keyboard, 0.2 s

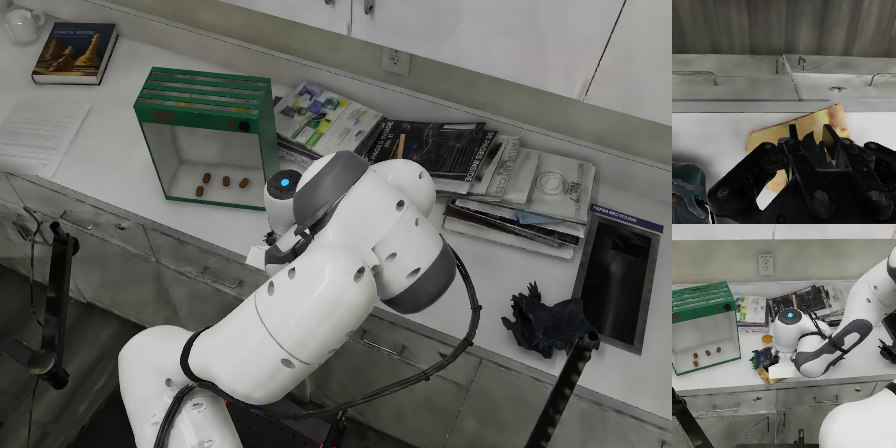R -82 1170 758, 2 99 15, -92 -3 39, 34. Camera 1227, 0 80 60, 100 0 0

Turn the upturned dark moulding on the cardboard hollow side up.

> x33
